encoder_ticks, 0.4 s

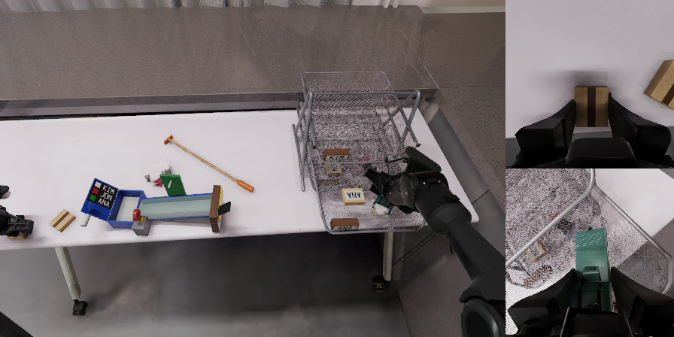R joints -7 86 -58 -13 37 43, 365 -366 140, 46 -21 -86, -62 -77 -14, 48. L joints 44 130 -94 -15 51 56, 362 607 14, 24 -1 -97, -5 -100 0, 42. Camera 7 -2 773, 57 -4 -82, -4 -100 1
1974,3021,1389,1903,2466,2540,48,2546,3525,976,1874,2628,2687,42

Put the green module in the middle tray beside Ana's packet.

1973,3048,1388,1877,2449,2545,63,2546,3525,976,1874,2628,2687,36
